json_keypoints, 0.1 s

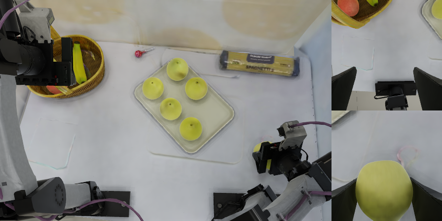R 156 -285 50, 71 26 -66, 21 -96 -16, 71. L 278 272 312, 45 -2 -89, -3 -100 1, 87. Camera -2 -22 885, 33 5 -94, 2 -100 -5
{"right": {"points": [71.2, -316.5, 129.2, 146.5, -241.0, 57.7, 165.4, -329.0, 42.9]}, "left": {"points": [223.9, 275.0, 418.7, 276.3, 219.1, 312.1, 279.6, 325.7, 311.1]}}

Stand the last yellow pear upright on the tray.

{"right": {"points": [88.2, -300.7, 160.6, 168.9, -258.2, 78.6, 171.5, -308.9, 70.9]}, "left": {"points": [223.9, 274.8, 418.7, 276.3, 219.1, 311.9, 279.6, 325.7, 311.2]}}
